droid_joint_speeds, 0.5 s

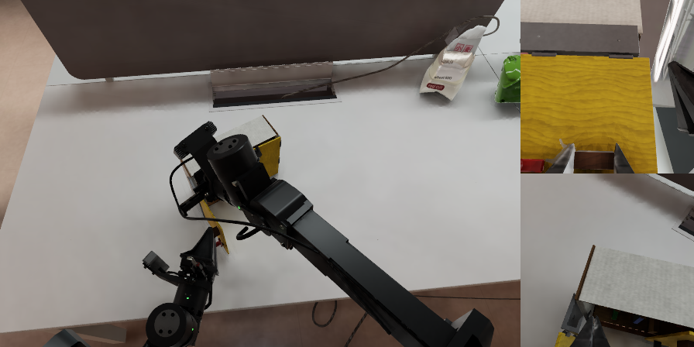R joints 38 127 120 -27 1 -1, 496 87 205, 64 50 -59, 62 -79 0, 0. L joints -35 116 31 87 -21 -88, 395 88 119, 96 -27 0, 0 2 100, 26. Camera 164 0 748, 51 -3 -86, -6 -100 0

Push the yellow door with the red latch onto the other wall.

[-0.02, 0.45, 0.65, -0.19, -0.01, -0.01, 1.00, 0.01, 0.00, 0.00, -0.01, 0.03, -0.01, 0.84]
